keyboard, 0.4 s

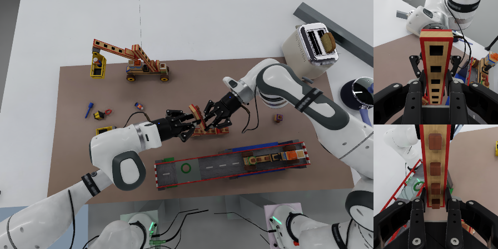R 80 683 155, -72 35 -60, -50 34 80, 31. L 37 601 162, 85 36 38, 50 -34 -80, 31. Camera 934, 1 97 23, 100 -1 0

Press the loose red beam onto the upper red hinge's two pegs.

R> a1 r1 s1 x31 L> w1 z26
